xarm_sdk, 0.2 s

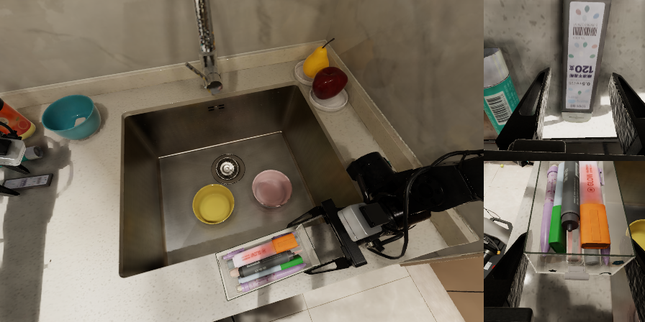R 286 -72 28, -29 89 -35, 95 31 0, 70. L 418 505 13, 3 -15 -99, -99 -16 -1, 46. Camera 228 33 429, 50 0 -87, 0 -100 0
right.set_servo_cartesian([286.1, -72.2, 27.8, 179.7, -69.8, 108.4])
right.set_gripper_position(632)
left.set_servo_cartesian([418.2, 505.4, 12.7, -179.6, -9.0, -80.8])
left.set_gripper_position(415)

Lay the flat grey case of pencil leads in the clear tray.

right.set_servo_cartesian([286.2, -72.2, 27.9, 179.7, -69.8, 108.4])
right.set_gripper_position(570)
left.set_servo_cartesian([418.6, 504.4, 11.5, -180.1, -9.0, -80.8])
left.set_gripper_position(356)
